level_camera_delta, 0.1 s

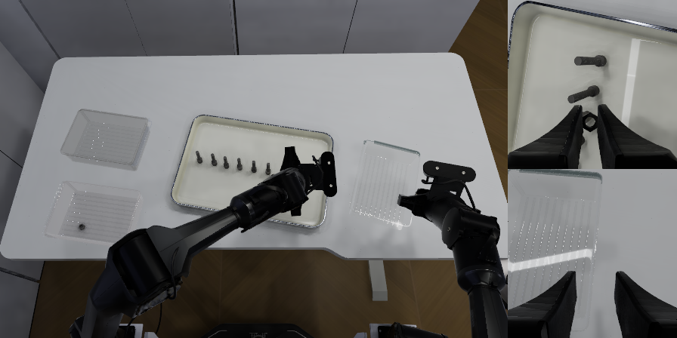R 344 748 291, 12 82 56, 98 0 -22, 29. L 80 789 359, 17 85 49, 9 48 -87, 12. Camera 869, -2 90 44, 100 2 0

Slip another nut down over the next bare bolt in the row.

R500500500500500500501 L500499502500499499488
